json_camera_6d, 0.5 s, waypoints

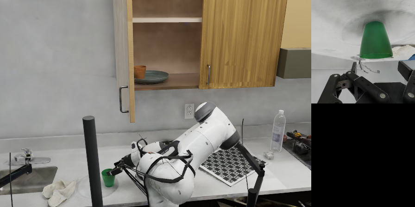R -240 356 1488, -82 41 40, -30 30 -91, 88. Camera 907, 0 -95 -32
{"arm": {"position": [-0.240, 0.356, 1.488], "rotation": [0.492, 0.861, 0.127, -0.297, 0.303, -0.906], "gripper": 0.088}}

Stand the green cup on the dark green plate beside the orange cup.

{"arm": {"position": [-0.262, 0.377, 1.503], "rotation": [0.496, 0.859, 0.126, -0.296, 0.304, -0.905], "gripper": 0.088}}
